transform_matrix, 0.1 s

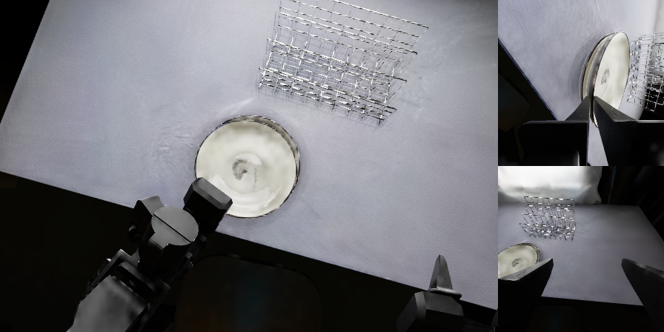R 349 -249 289, 77 -1 -64, 0 -100 1, 86. L 375 75 62, 61 -28 -74, 67 -32 67, 3. Camera 335 5 742, 18 3 -98, 19 -98 0
right matrix: 0.636 -0.001 0.772 0.349 0.006 -1.000 -0.006 -0.249 0.772 0.009 -0.636 0.289; gripper: 0.086
left matrix: 0.429 0.666 0.610 0.375 0.903 -0.323 -0.282 0.075 0.010 0.672 -0.741 0.062; gripper: 0.003

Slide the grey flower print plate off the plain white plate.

right matrix: 0.636 -0.001 0.772 0.349 0.006 -1.000 -0.006 -0.249 0.772 0.008 -0.636 0.289
left matrix: 0.429 0.663 0.614 0.364 0.903 -0.321 -0.285 0.080 0.008 0.677 -0.736 0.071; gripper: 0.000
